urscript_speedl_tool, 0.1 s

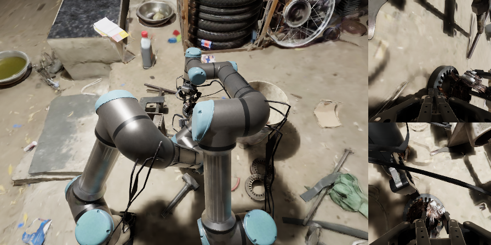R 29 905 753, -6 98 -17, -93 0 37, 36. L 58 961 685, -6 74 67, -7 -67 74, 4. Camera 989, 1 83 56, 100 -1 0

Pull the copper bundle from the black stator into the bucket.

speedl(in_tool([0.000, 0.000, 0.000, 0.00, 0.00, 0.00]), a=5) # right
rq_move(255) # right
speedl(in_tool([0.000, 0.000, 0.000, 0.00, 0.00, 0.00]), a=5) # left
rq_move(255) # left
